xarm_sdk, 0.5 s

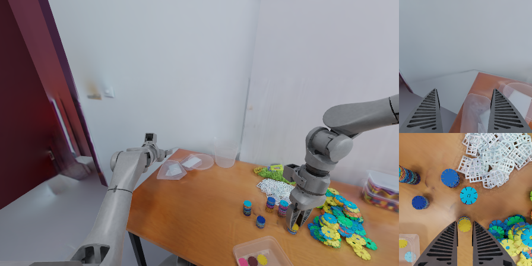R 141 -322 37, 0 0 -100, 25 -97 0, 33. L 509 233 116, 88 1 -47, 1 -100 -1, 119. Base. Camera -240 25 584, 90 -1 -43, -1 -100 0
right.set_servo_cartesian([141.1, -322.1, 37.4, -179.8, -0.2, 14.6])
right.set_gripper_position(235)
left.set_servo_cartesian([508.5, 233.0, 116.4, -179.2, -62.1, -0.2])
left.set_gripper_position(841)
base.move(0.0, 0.0, 0.0)

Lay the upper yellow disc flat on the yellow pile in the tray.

right.set_servo_cartesian([140.0, -322.2, 36.4, -179.8, -0.1, 14.7])
right.set_gripper_position(168)
left.set_servo_cartesian([508.5, 233.0, 116.3, -179.2, -62.2, -0.2])
base.move(-0.2, -0.1, 0.0)
